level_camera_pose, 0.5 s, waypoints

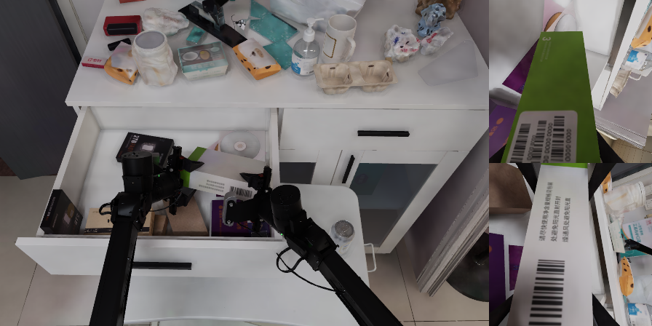R -5 782 501, -56 31 77, 16 -87 47, 49. L -112 779 532, 62 47 63, 16 -86 48, 49. Camera 1076, 0 81 59, 100 0 0
R499695375444531577516413547049 L472695383562547563516414548049

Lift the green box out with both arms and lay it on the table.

R502678369444512582508402520006 L474677378563521575509402520006
